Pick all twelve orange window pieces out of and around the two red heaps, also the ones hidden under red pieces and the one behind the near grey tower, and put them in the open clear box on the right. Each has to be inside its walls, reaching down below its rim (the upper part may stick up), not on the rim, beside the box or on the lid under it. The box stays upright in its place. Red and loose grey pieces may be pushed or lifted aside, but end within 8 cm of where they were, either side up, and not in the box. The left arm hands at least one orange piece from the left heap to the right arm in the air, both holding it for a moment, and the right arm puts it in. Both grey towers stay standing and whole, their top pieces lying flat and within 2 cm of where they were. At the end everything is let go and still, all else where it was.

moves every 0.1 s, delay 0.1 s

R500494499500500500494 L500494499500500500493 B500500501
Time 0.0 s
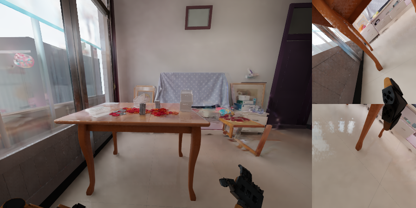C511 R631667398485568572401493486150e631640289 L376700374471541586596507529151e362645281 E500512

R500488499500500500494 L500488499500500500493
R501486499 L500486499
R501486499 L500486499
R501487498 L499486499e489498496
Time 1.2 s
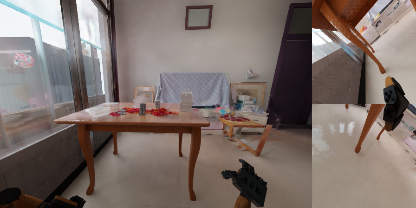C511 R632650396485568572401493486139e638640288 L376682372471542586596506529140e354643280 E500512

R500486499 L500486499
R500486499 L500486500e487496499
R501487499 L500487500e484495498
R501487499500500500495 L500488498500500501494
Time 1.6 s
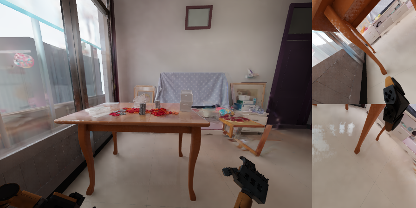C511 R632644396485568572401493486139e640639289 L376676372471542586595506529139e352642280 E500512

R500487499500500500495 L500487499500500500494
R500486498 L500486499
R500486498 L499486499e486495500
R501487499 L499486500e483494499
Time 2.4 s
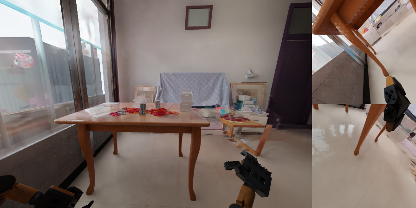C511 R632633394485568572401493486133e643638291 L376665370471542586595506529133e344639282 E500512

R500486499500500500494 L500486499501500500494e483493500
R501486499 L499487498
R501486499 L499486499
R500486499 L500486500
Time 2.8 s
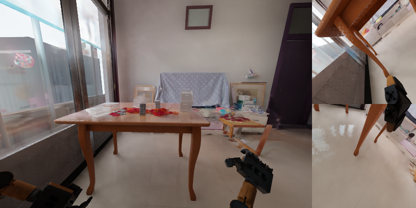C511 R632627394485568572401493486127e643638292 L376659370471541586595506529127e340637283 E500512

R500486499 L500486500e487493505
R500487499 L500486499e485491504
R500487499 L500488498
R501487499501500500495 L500487499500500501495
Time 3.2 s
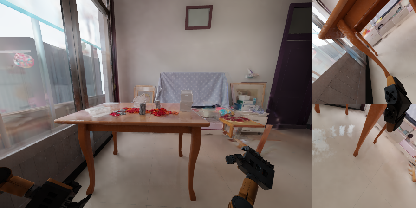C511 R632621393485568572401493486127e643637294 L376653369471541586595506529127e336635285 E500512

R501486499501500500495 L500486499500500500495
R500486498 L500485500e488492505
R500486499 L499486500e486491505
R500486499 L499487499
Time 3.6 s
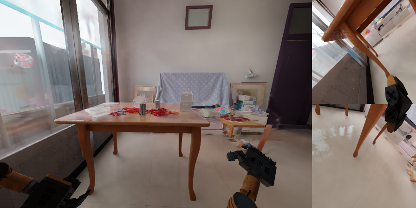C511 R632615393485568572401493486121e643636296 L376647369471542586595506529122e333633287 E500512

R500486499 L500486499
R500487499 L500486499
R501487499 L500487499
R501487499500500501495 L500486500500500501494e489491506
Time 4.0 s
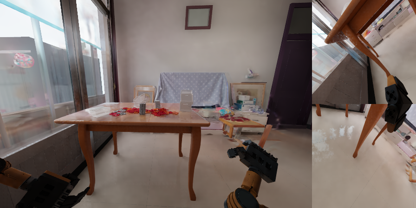C511 R632609392485568572401493486121e643636298 L376641368471542586595506529122e331630290 E500512

R500486499500500501495 L500486500500500501494e488490506
R500486499 L500487499
R500486499 L500486499
R500486499 L500486499
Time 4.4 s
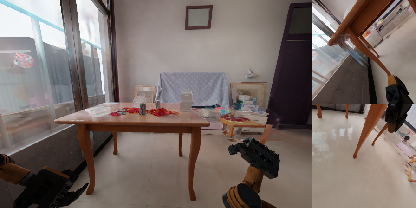C511 R632603392485568572401493486116e642635301 L376635368471542586595507529116e328627294 E500512

R500486499 L500486499
R500486499 L500486500
R500487499 L500486500
R500487499500500500495 L500486499501500500495e493491506
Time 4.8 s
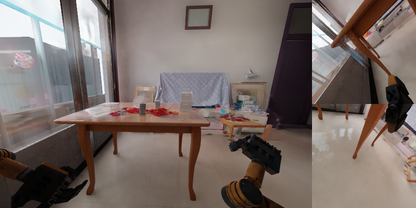C511 R632597391485568572401493486116e641634304 L376630367471542586595507529116e326624298 E500512

R501486499500500500495 L500486499501500500495e492490506
R501486499 L500487499
R500486499 L500486499
R500486499 L500486499
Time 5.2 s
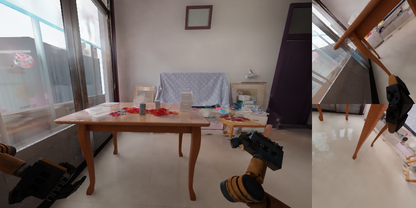C511 R632591391485568572401493486110e639632307 L376623367471542586596506529110e324621301 E500512

R500486499 L500486499
R500486499 L500486498
R500487499 L502485500
R500486498500500500495e492498507 L501485499501500500494e520501526
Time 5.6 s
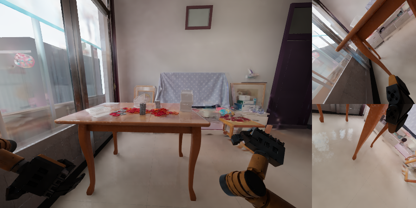C511 R632586390485568572401493486110e637630311 L376618366471542586596507529110e327619308 E500512

R500486499500500500495 L501486499501500500494e520500526
R500487499 L502484501
R500487499 L501485500
R500487499 L501486499
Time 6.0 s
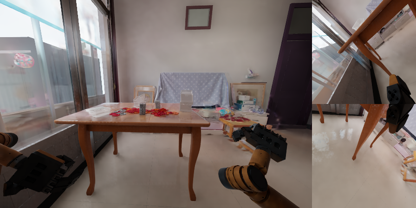C511 R632580390485568572401493486104e634628314 L376612366471542586596507529104e332617316 E500512

R500486499 L500486499e506492516
R500486499 L500486500
R500487499 L501486500
R500488499501500500494 L500487499500500500495
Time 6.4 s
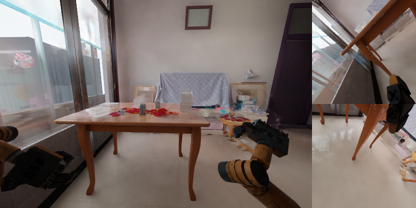C511 R632574389485568572401493486104e632626319 L376606365471542586596507529104e333613321 E500512

R500487499501500500494 L500487499500500500495
R500486498e489496508 L500486499e489487503
R500486498e488496508 L500486499e488486502
R500487499 L499487499
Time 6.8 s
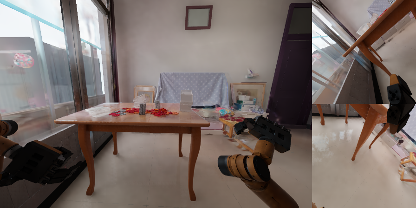C511 R632568388486568572401493486098e629623322 L376600364471542586595507529099e330607324 E500512

R500487499 L500487499
R500487499 L500487499
R500487499 L500487499
R500487499500500501495 L500486499501500500494
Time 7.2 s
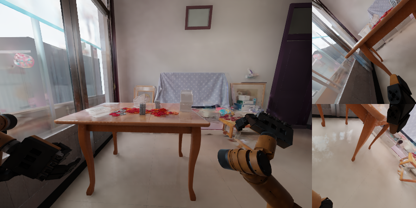C511 R632562388486568572401493486098e626619326 L376595364471542586595507529099e328601326 E500512

R500487499500500501495 L500486499501500500494e493486503
R500486499 L500486499e493486503
R500486499e487494507 L500487499
R500486499e486494506 L501487499
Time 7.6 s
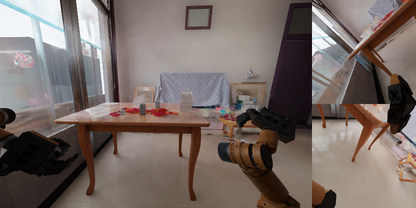C511 R633556387485568572401493487092e622615330 L376588363471541586595506529092e326596328 E500512

R500487499 L500487499
R500487499 L500486499
R500488499 L500487499
R500487499500500500495 L500487499500500500495
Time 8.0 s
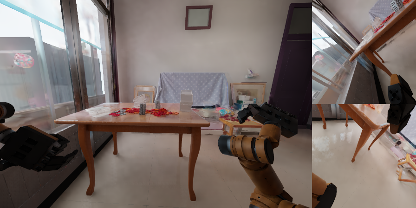C511 R633550387485568572401493486092e618611333 L376583363471541586595506529092e325590330 E500512

R500486499500500500495e487492506 L500486499500500500495e504487509
R500486499e486492505 L500486499e505487509
R499488499 L501485499
R500487499 L500486499
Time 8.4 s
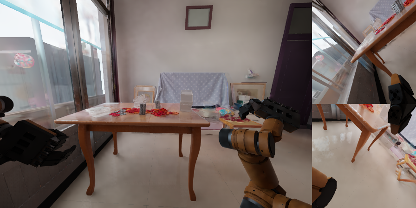C511 R632545386485568572401493486086e614606336 L376577362471541586595506529087e325584332 E500512

R500486499 L500486499
R500486498 L500487499
R500487498 L500487499
R500487499500500500495 L500487499500500500494
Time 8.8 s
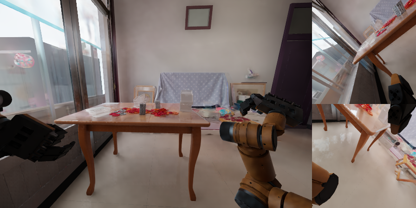C511 R633538386486568572401493487086e611601338 L377571362471541586595506529087e324578333 E500512

R500488500500499500495 L500487499500500500494e506487505
R500485499 L500484498e507485506
R500485498 L501483498
R500485499 L501484499
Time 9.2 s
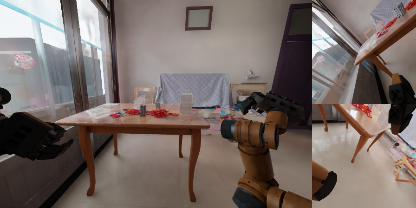C511 R632537385485568572401493486081e608600337 L376569362471541586596506529081e324576335 E500512

R500485499 L500485499
R500485499 L500485499
R500485499 L500485499
R500485499500500500495 L500485499500500500494
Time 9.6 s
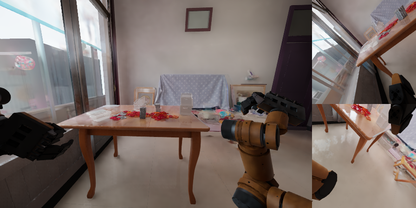C511 R630535383485568572401493486081e606598336 L374567359471541586596506529081e323574332 E500512

R500485499500500500495 L500484499500500500494
R500485499 L500484498
R500485498 L500485498
R500485498 L500485499
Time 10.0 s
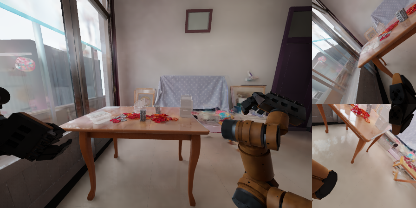C512 R630537384485568572401493486075e606600337 L374570360471541586595506529075e323576333 E500512

R500484499 L500484499
R501484499 L500484499
R501486499 L500485499
R500486499500500500494 L500485498500500500495
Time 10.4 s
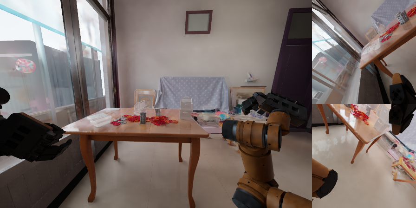C512 R631538382485568572401493486075e606601336 L375570359471541586596507528075e324577334 E500512

R500485499500500500494 L500485498500500500495
R500485499 L500484499
R500485499 L500484499
R500485499 L500485499
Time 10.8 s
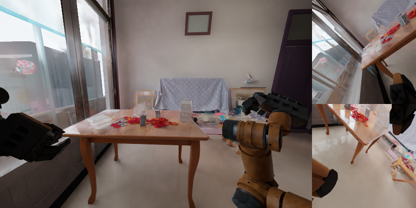C512 R631538382486568572401493487068e606600337 L375570360472541587596507528069e324577336 E500512

R500484498 L501485499
R500484498 L501484499
R500485499 L500485499
R500492500 L500491499
